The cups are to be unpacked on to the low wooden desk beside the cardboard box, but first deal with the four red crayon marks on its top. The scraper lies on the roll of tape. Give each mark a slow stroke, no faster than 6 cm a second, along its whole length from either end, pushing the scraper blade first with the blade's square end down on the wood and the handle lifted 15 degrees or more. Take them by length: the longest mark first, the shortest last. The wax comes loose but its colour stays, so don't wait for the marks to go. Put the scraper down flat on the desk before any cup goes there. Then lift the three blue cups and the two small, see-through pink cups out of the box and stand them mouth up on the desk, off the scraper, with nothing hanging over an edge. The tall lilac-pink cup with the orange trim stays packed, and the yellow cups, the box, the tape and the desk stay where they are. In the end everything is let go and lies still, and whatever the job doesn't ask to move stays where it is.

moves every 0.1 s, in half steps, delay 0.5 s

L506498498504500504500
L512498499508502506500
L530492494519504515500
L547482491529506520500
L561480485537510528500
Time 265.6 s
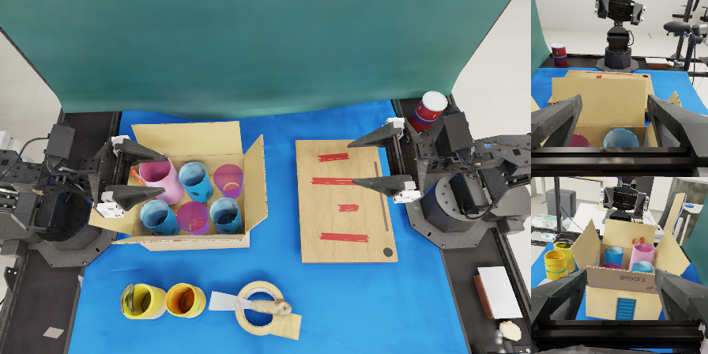C563 R540628322400499495495486599060 L456631319600502503503495400061

L567480482542514530500
L569482476544518532500
L569486476546520533500
L568486474544524532500
L566488474542526532500
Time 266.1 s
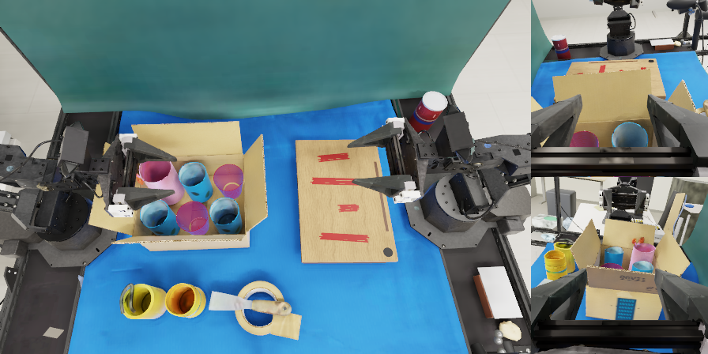C563 R540628322400499495495486599060 L463633319599517502500511401061

L564490471538528530500
L560494469538530530500
L558496467536532530495
L554498467536534530495
L550498467535536528500
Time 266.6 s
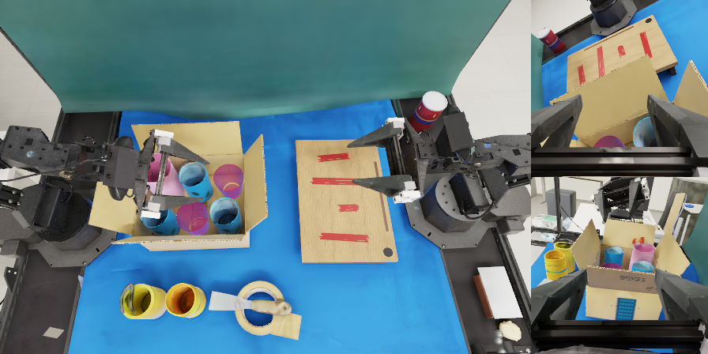C563 R540628322400499495495486599060 L476634315591542499480541411061

L548500465533538528500
L544502462531540528500
L540504460529540528500
L536506456525542527500
L533508452520544529500
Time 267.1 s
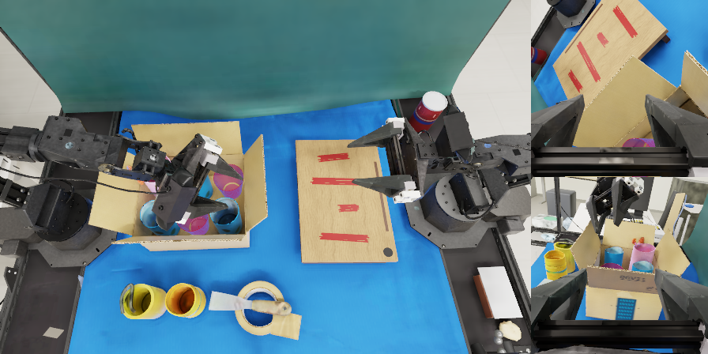C563 R540628322400499495495486599060 L489638311575566496447555435056

L531506452519546527500
L525508449517548527500
L519510447515550527500
L515508447511552527500
L513508447509552527495
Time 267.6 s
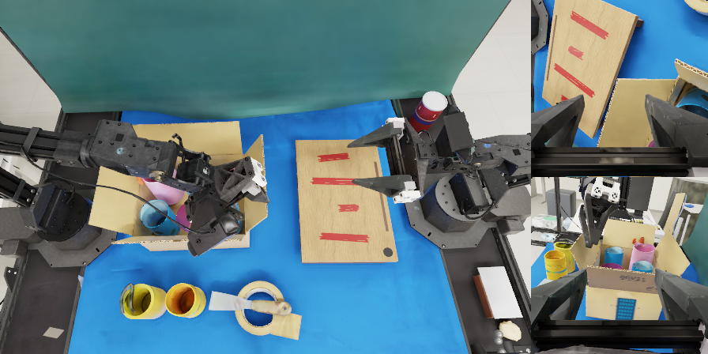C563 R540628322400499495495486599060 L499646303550586495416547474056

L507508446507552524495
L503508450505552524500
L499506448503554524500
L495506450501554524500
L491506451499556524500
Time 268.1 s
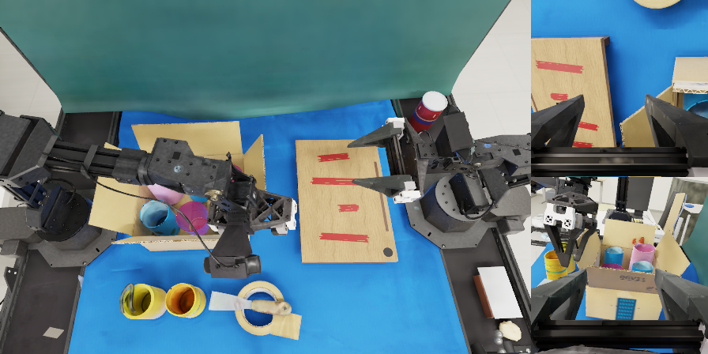C563 R540628322400499495495486599060 L503654296526596492404527511055

L487504453497556524500
L482504455495554526500
L480504457493554526500
L476502457491556526500
L474502461489556525495
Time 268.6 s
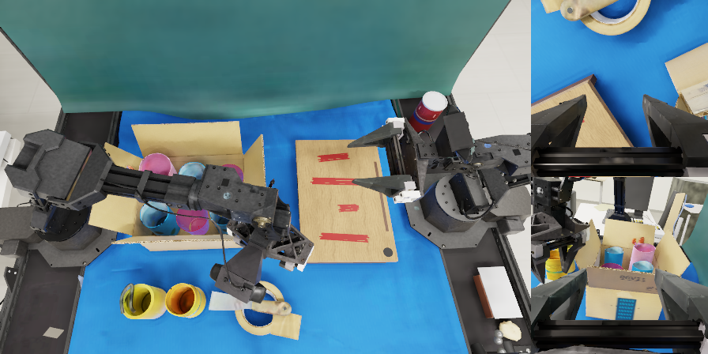C563 R540628322400499495495486599060 L504662287499600492413503550051

L470500462487554525495
L479488475489534513500
L487476483494516504500
L495468488496506496500
L496466492496506496500
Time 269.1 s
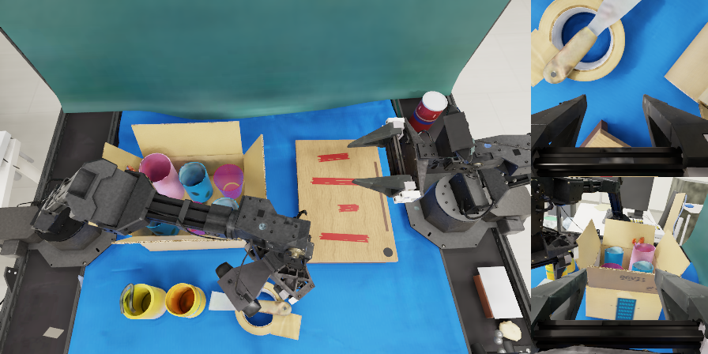C563 R540628322400499495495486599060 L500671280473596495442487581050

L497466490494506496500
L496466492496504496500
L496472492496502494500
L496476492496502496500
L498478496
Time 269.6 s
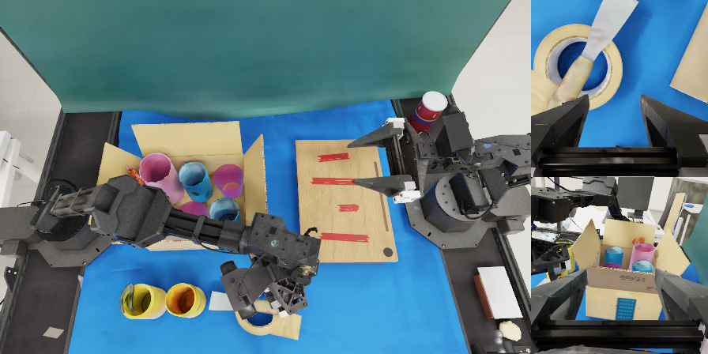C563 R540628322400499495495486599060 L498674278462592498458485590047

L498488498
L500490500
L502492500
L502496500
hold
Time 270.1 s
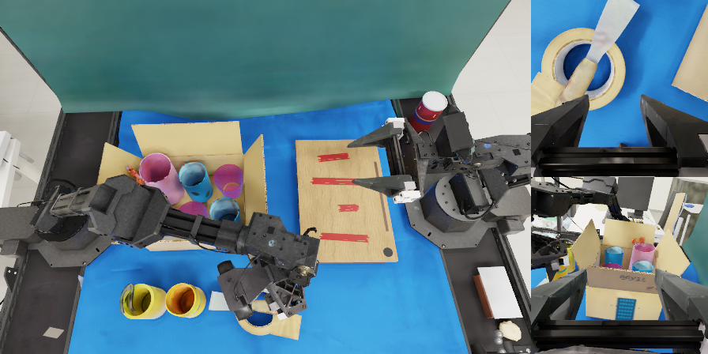C563 R540628322400499495495486599060 L497672277463593497460487591047

hold
hold
hold
L500504502
L500504502
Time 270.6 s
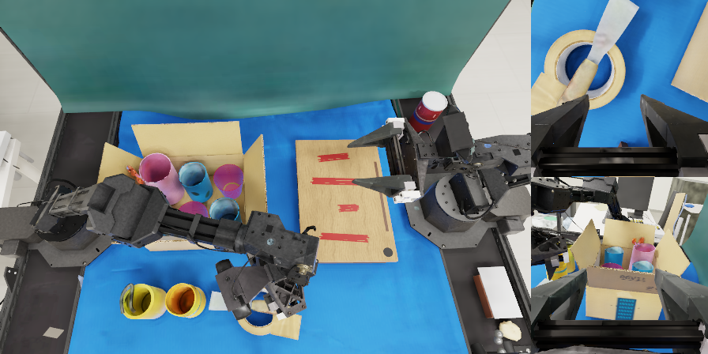C563 R540628322400499495495486599060 L497670276464593496460488591047

L500504502
hold
L500504502
L502496504502496498500
L504484504502490494500
L510472509505478488500
L513460515507468482500
L519450523507456474500
L520448533506448472500
L520444539504444470500
L518448541504444470500
L516450543502444470500
L512452541498446470500
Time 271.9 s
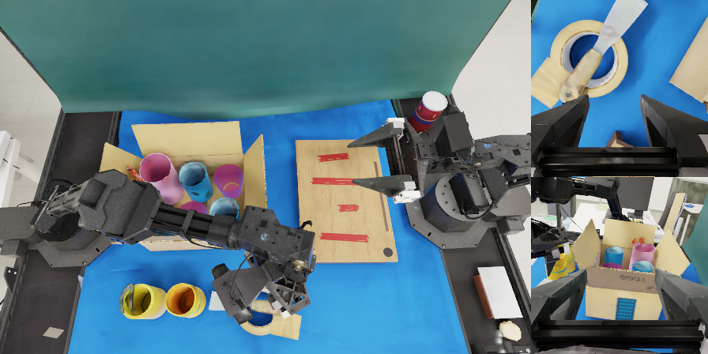C563 R540628322400499495495486599060 L499665277474596494444490582047

L508456542496446470500
L505458546496444470500
L501460548494444470500
L497462548492446469500
L493466548488446469504
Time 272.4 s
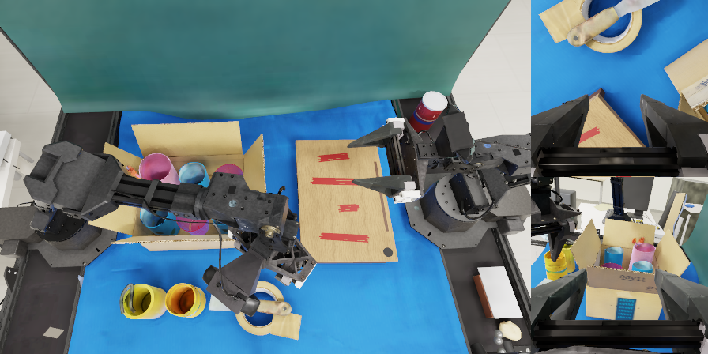C563 R540628322400499495495486599060 L503654283497599490417503555047

L491470548486446469500
L489472547484446467500
L483476547482448467500
L479480549480450467500
L477484549478452469500
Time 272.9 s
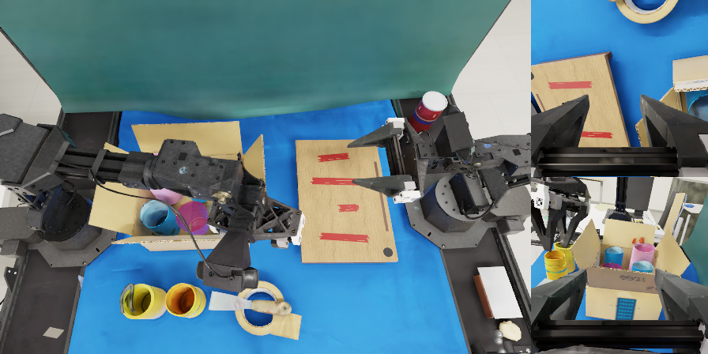C563 R540628322400499495495486599060 L503644291524596489405526517047

L473490549476454469500
L471492547474454467500
L468498542470456466500
L466502538468460466500
L460504536466462468506
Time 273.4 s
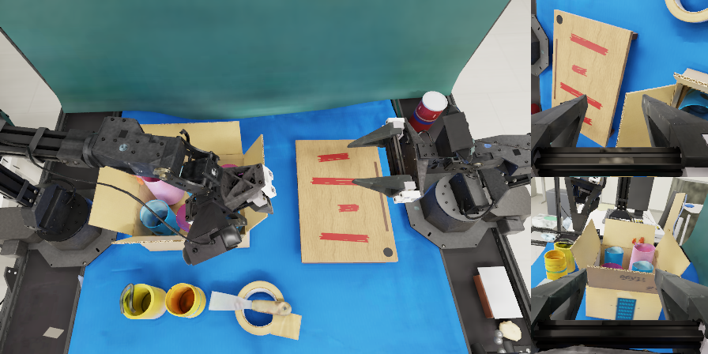C563 R540628322400499495495486599060 L498636300554584491418550471050

L458508534464462468506
L456508532462466468500
L456504530460470468500
L452504531458470468500
L450508529456472468500
